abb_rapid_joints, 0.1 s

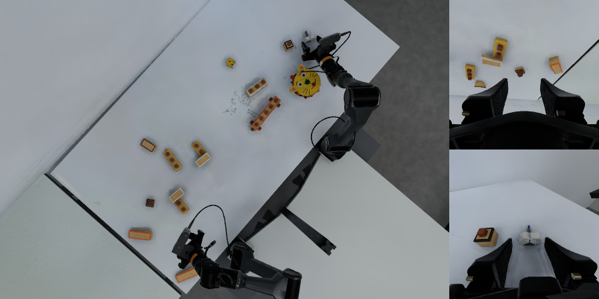R joints -48 108 -41 -31 -39 18, 353 -571 29, 77 -39 -51, -45 -89 -1, 63. L joints 30 48 -41 -16 53 26, 212 369 167, 55 11 -83, -19 98 0, 50. Camera 284 52 1340, 3 -3 -100, -75 -66 0
T_ROB_R: MoveAbsJ [-47.6,108.0,-41.0,-30.6,-39.2,17.6], vmax, fine, tool0;
T_ROB_R: g_MoveTo 63.0;
T_ROB_L: MoveAbsJ [30.3,48.2,-40.6,-15.9,53.1,26.5], vmax, fine, tool0;
T_ROB_L: g_MoveTo 49.7;

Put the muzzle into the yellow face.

T_ROB_R: MoveAbsJ [-47.0,109.4,-42.6,-28.6,-40.0,16.7], vmax, fine, tool0;
T_ROB_R: g_MoveTo 64.4;
T_ROB_L: g_MoveTo 50.1;
